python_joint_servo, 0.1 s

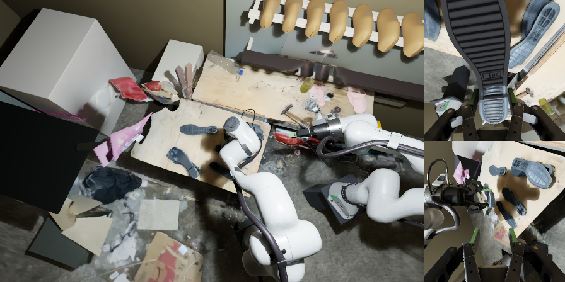R joints 47 -29 -28 -153 70 149 -22, 440 -70 317, 32 79 -53, -9 -53 -84, 55. L joints -7 9 -6 -117 -27 119 -66, 529 99 223, -14 -39 -91, 94 -34 0, 53. Camera 380 416 1349, 20 -10 -98, -43 -90 0
right.servo_j([0.812, -0.509, -0.495, -2.678, 1.221, 2.604, -0.392])
right.gripper.move(0.055)
left.servo_j([-0.115, 0.153, -0.099, -2.038, -0.469, 2.078, -1.155])
left.gripper.move(0.053)

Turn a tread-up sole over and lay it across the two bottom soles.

right.servo_j([0.949, -0.324, -0.628, -2.579, 1.531, 2.519, -0.647])
right.gripper.move(0.054)
left.gripper.move(0.013)
